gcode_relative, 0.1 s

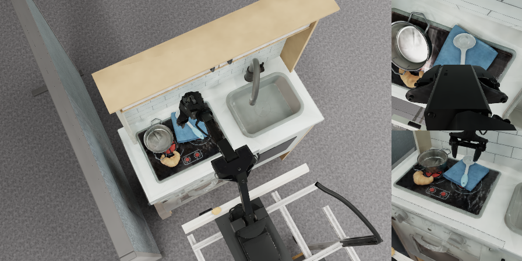R 372 32 69, -2 15 -99, 33 -93 -14, 49. Camera -33 188 1351, 27 -12 -96, -42 -91 0

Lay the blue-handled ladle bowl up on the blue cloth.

G91 G1 X0.0 Y0.0 Z0.0 A0.0 B0.0 C0.0 S49.2
